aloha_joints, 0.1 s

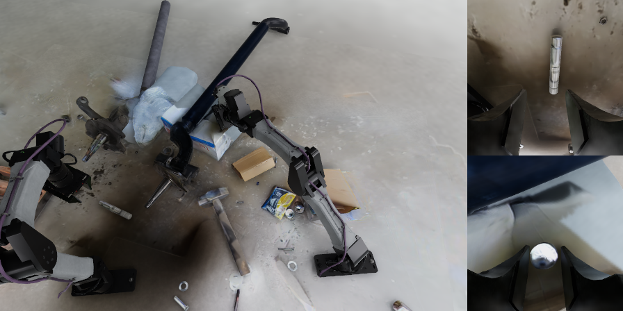R joints 34 151 144 -25 0 0, 574 -15 126, 71 47 -53, 56 -83 0, 36. L joints 12 86 75 -70 -12 -49, 259 466 156, 10 23 -97, 89 -46 -2, 46. Camera -125 -30 945, 53 -2 -85, -7 -100 -1
[0.216, 1.496, 1.310, -1.229, -0.206, -0.859, 0.53, 0.586, 2.635, 2.513, -0.431, -0.001, -0.003, 0.41]

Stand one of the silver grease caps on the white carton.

[0.216, 1.496, 1.310, -1.229, -0.206, -0.859, 0.53, 0.585, 2.642, 2.509, -0.440, -0.002, -0.002, 0.62]
